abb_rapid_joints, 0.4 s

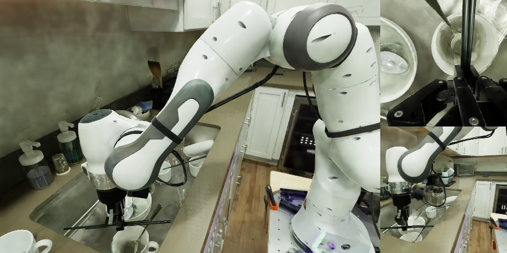R joints 16 24 8 -113 -2 137 -2, 556 262 -46, -3 5 -100, -47 88 5, 12. Camera 232 539 479, 32 -82 -47, -93 -36 0
MoveAbsJ [16.4,24.3,8.2,-112.5,-1.7,136.6,-1.7], vmax, fine, tool0;
g_MoveTo 12.1;

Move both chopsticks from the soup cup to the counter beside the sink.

MoveAbsJ [15.9,23.3,8.3,-113.0,-1.4,136.1,-2.2], vmax, fine, tool0;
g_MoveTo 0.3;
